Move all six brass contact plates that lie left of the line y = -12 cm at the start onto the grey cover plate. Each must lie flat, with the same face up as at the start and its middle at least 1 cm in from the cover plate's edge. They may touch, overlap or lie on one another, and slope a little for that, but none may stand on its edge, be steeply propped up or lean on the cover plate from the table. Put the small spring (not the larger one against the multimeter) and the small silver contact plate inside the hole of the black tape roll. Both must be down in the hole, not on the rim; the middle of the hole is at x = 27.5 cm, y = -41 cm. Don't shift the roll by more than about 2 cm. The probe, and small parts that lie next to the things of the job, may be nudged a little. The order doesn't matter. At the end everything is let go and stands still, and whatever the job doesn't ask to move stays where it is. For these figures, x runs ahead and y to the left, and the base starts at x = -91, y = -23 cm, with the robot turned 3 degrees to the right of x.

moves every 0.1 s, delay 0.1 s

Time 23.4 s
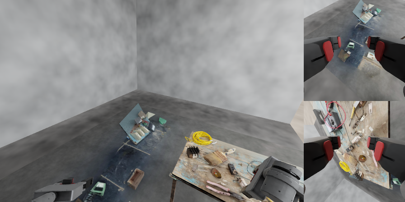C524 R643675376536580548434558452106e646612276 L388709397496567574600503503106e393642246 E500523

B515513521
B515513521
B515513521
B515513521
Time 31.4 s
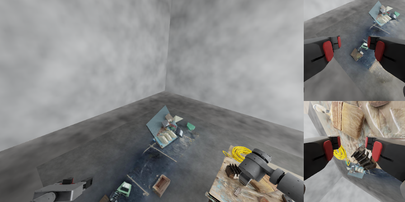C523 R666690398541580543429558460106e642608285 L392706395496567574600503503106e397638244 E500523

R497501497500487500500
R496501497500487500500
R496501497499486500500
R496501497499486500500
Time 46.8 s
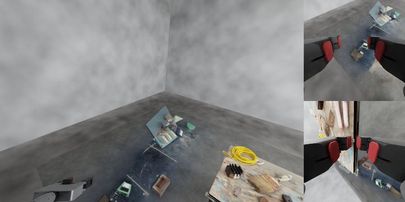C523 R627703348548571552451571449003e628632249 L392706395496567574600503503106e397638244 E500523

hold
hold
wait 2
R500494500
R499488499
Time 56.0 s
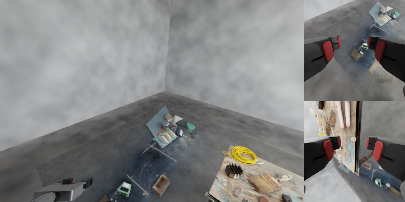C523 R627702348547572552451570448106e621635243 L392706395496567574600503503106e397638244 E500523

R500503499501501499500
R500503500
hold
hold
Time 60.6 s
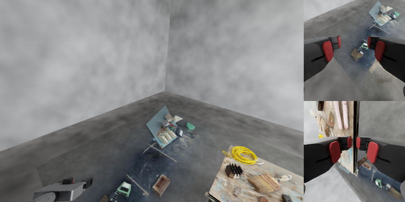C523 R627703347548571552451570448024e621635241 L392706395496567574600503503106e397638244 E500523

R500499500500500500517
hold
hold
R500500500500500500514
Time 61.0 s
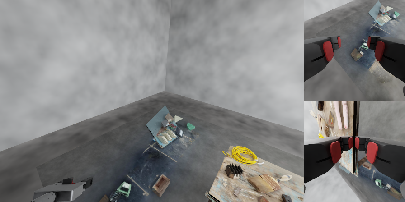C523 R627703347548571552451570448028e621635241 L392706395496567574600503503106e397638244 E500523

R500500500500500500508
hold
R500500500500500500507
R500500500500500500512
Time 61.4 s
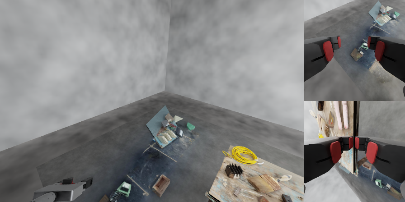C523 R627703347548571552451570448029e621635241 L392706395496567574600503503106e397638244 E500523

hold
hold
R500500500500500500506
R500500500500500500513
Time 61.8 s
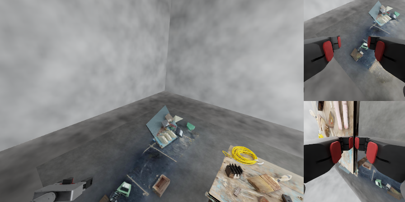C523 R627703347548571552451570448040e621635241 L392706395496567574600503503106e397638244 E500523

hold
hold
R500500500500500500513
R500500500500500500510
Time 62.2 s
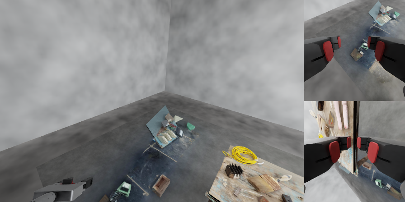C523 R627703347548571552451570448040e621635241 L392706395496567574600503503106e397638244 E500523

hold
R500500500500500500507
R500499500500500500514
hold
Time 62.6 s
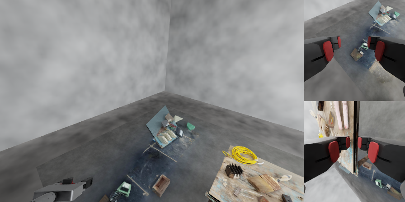C523 R627703347548571552451570448039e621635241 L392706395496567574600503503106e397638244 E500523

hold
R500500500500500500513
R500500500500500500511
hold
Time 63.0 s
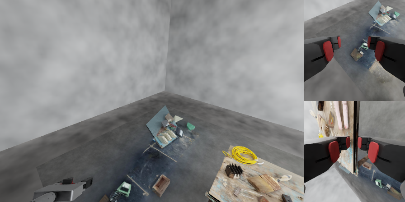C523 R627703347548571552451570448038e621635241 L392706395496567574600503503106e397638244 E500523

hold
R500500500500500500511
R500500500500500500512
hold
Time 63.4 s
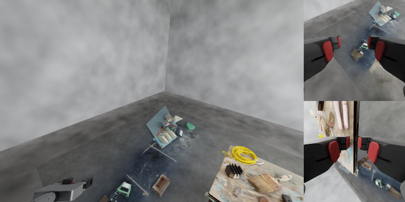C523 R627703347548571552451570448039e621635241 L392706395496567574600503503106e397638244 E500523

hold
R499494500500500500540
R499488499500500500540
R499486498500500500540
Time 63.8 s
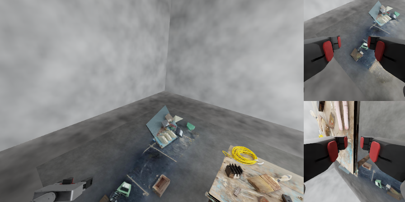C523 R627702346548571551452570448061e621635241 L392706395496567574600503503106e397638244 E500523

R499489499500500500540
R502492504500499501517
R504493509500498503509
R505492510499499503500
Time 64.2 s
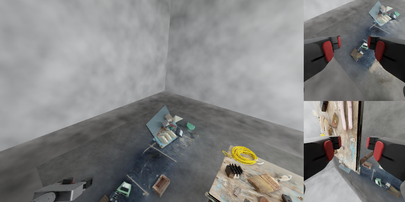C523 R627698347546572552451570448106e622634242 L392706395496567574600503503106e397638244 E500523

R506492510499499503500
R505492510500498504500
R505492510500498503500
R504493509499499503500
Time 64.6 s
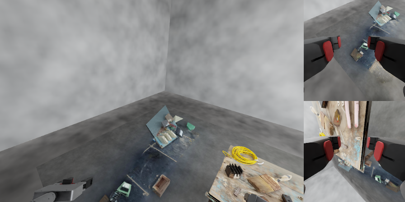C523 R630694352542574552449567446106e626633244 L392706395496567574600503503106e397638244 E500523

R504493510499499503500
R505492511500498503500
R505492510500498503500
R505492510499499504500
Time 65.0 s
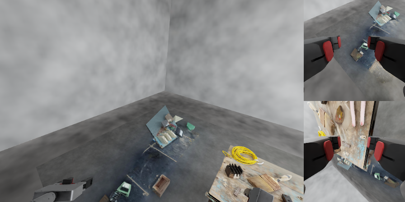C523 R632692355537577552447564444106e629632247 L392706395496567574600503503106e397638244 E500523

R505491511499499504500
R505491511500498503500
R505492510500498503500
R505492510500499503500
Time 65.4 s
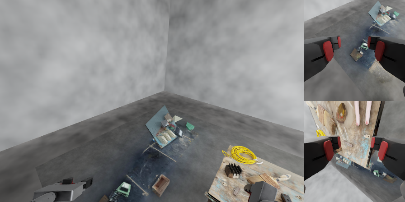C523 R633689359531580551445559441106e632631250 L392706395496567574600503503106e397638244 E500523

R505490511500499503500e501499506
R506489512500498503500e502498507
R505492510
R502497504
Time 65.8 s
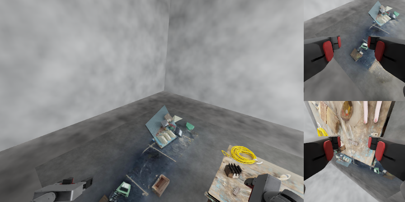C523 R636684365527580553444558441106e634629253 L392706395496567574600503503106e397638244 E500523

hold
hold
hold
R502504500
R504508500
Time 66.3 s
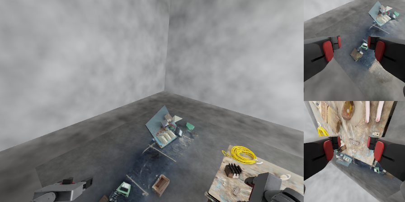C523 R636684365527580553444558441106e634629254 L392706395496567574600503503106e397638244 E500523

R505508500
R504507500
R502504500
R501504500
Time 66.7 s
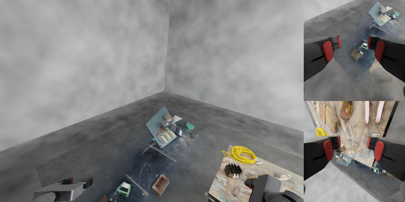C523 R637687365526581553444558440106e635629252 L392706395496567574600503503106e397638244 E500523

R500505500
R499505498
R498503497
R498503497
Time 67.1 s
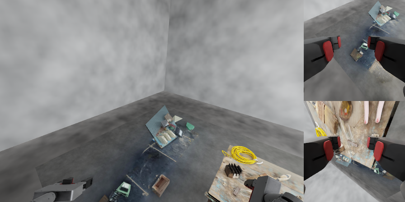C523 R638689365527580553444558441106e635629250 L392706395496567574600503503106e397638244 E500523

R499502498
R498501498
R497500497e494503497
R497500497e493503496
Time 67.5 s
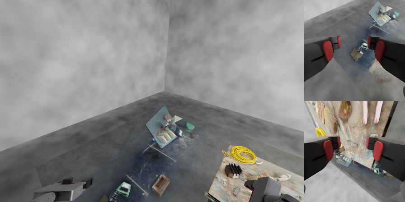C523 R637689364527580553444558441106e634630249 L392706395496567574600503503106e397638244 E500523

R497500497
R497500497
R498501497
R498501497
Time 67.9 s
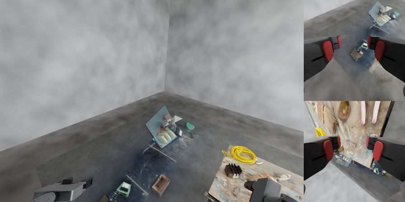C523 R636689363527580553444558441106e633631248 L392706395496567574600503503106e397638244 E500523

R497500497
R497500497
R497500497
R497500497
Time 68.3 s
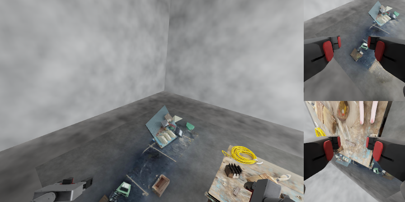C523 R635689362527580553444558441106e632631248 L392706395496567574600503503106e397638244 E500523

R498500498
hold
Re496502498
Re495502498
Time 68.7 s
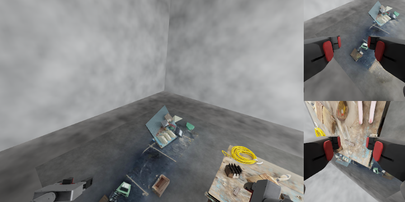C523 R634689361527580553444558441106e632631248 L392706395496567574600503503106e397638244 E500523

hold
hold
hold
R499500499
R498501498
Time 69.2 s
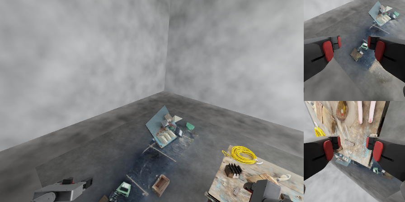C523 R634689361527580553444558441106e631632247 L392706395496567574600503503106e397638244 E500523

R499498498
R500495499
R500493500
R499492500
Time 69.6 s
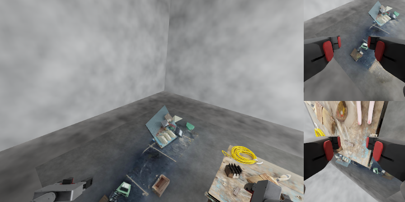C523 R634689360527581553444558441106e630632247 L392706395496567574600503503106e397638244 E500523

R496494496500501499500
R492497491500502497500
R490498489500502496500e481506499
R491498489500502496500e480506498
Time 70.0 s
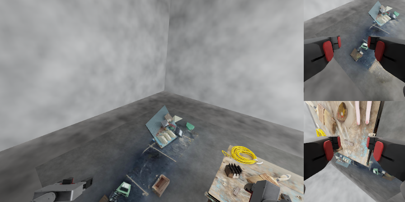C523 R631687357531580552445559442106e626633248 L392706395496567574600503503106e397638244 E500523

R491498490500502496500
R491498490500502495500
R493499492500502496500
R497505494500502498500
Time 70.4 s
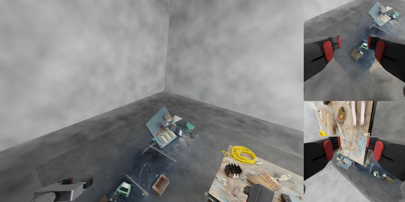C523 R627686353537578551447563443106e621635247 L392706395496567574600503503106e397638244 E500523

R500510496501501498500
R501512496501501497500
R499512496
R500511496501501498500
